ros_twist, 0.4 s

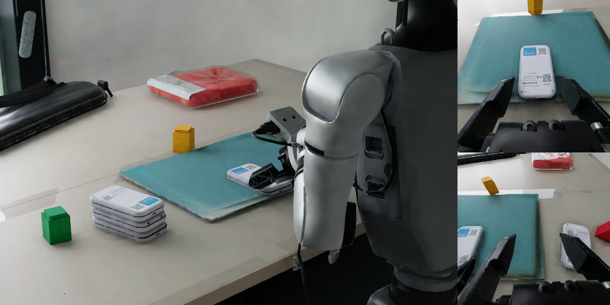R 295 -151 62, 83 2 -56, 1 -100 -1, 72. L 263 8 25, 81 1 -58, 1 -100 -1, 70. Camera -626 849 550, 71 -60 -37, -65 -76 0

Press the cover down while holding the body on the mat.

right_twist: {linear: {x: 0.000, y: 0.000, z: 0.000}, angular: {x: 0.00, y: 0.00, z: 0.00}}
right_gripper: {position: 0.072}
left_twist: {linear: {x: 0.015, y: 0.019, z: 0.052}, angular: {x: -0.04, y: 0.05, z: -0.24}}
left_gripper: {position: 0.030}
